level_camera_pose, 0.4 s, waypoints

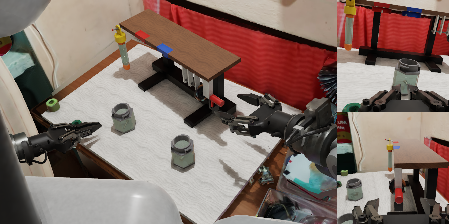R 69 568 581, -62 26 74, 77 0 64, 72. L -263 660 639, 83 21 52, 55 -16 -82, 13. Camera 736, -8 70 71, 99 12 0
R517642395438526574577500564072 L434665410583521552555484418013

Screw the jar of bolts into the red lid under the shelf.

R517642395438526574577500564073 L441668414589523540541500409013
